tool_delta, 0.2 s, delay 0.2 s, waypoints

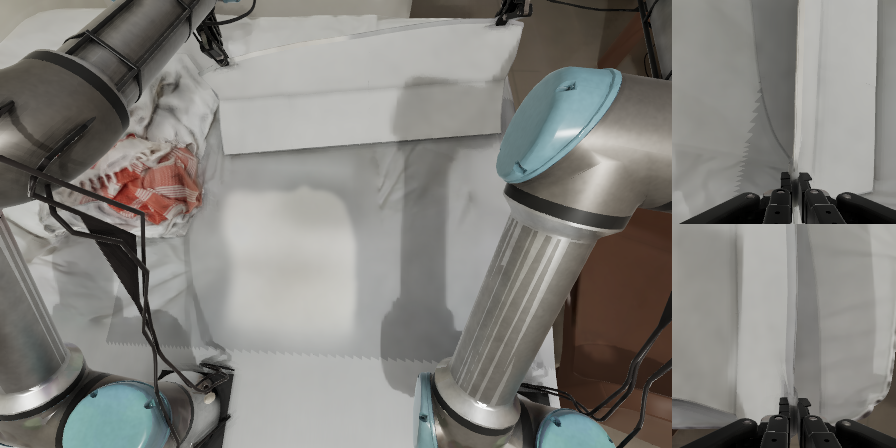R 370 531 750, -2 97 23, -6 -23 97, 9. L -276 574 683, 12 99 1, 15 -1 -99, 9. Camera 757, -2 91 41, 100 2 0

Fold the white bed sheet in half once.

R496513516502500499491 L503488514500500500491
